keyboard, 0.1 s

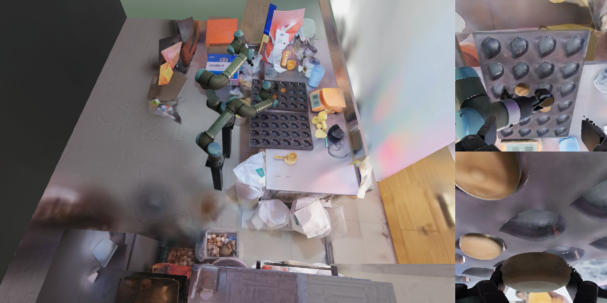R 506 1731 1683, 46 65 61, -80 0 60, 66. L 238 1416 1668, 50 86 -6, 14 0 99, 88. Camera 1828, 0 89 46, 100 0 0

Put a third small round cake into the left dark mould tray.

R> x36 L> x1
